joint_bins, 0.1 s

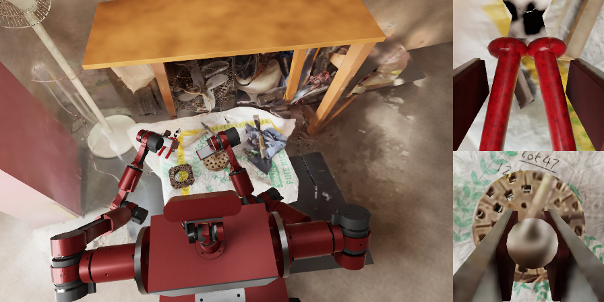R joints 140 -118 -101 -74 -18 104 -4, 525 -20 159, 43 5 -90, 35 -93 12, 15. L joints -120 -96 120 -86 -10 84 -3, 657 203 82, 43 -26 -86, -51 -86 1, 51. Camera -138 -39 1256, 51 -3 -86, -11 -99 -3

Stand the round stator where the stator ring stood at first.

123 124 123 123 125 130 131 0 128 128 128 128 128 128 128 28
